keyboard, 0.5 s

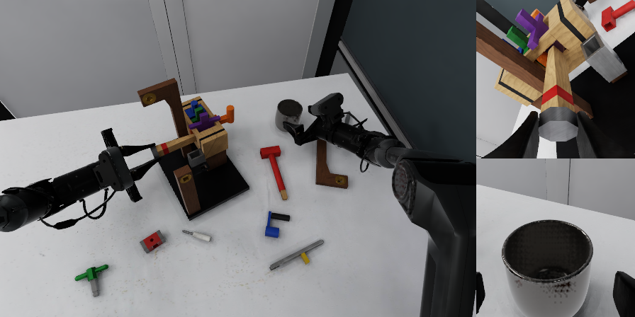R 168 580 552, -59 34 73, 78 0 62, 89. L -195 528 390, 72 25 65, 32 71 -63, 28. Camera 646, 0 81 58, 100 0 0

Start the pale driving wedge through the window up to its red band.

L> d17 r2 w4 x28
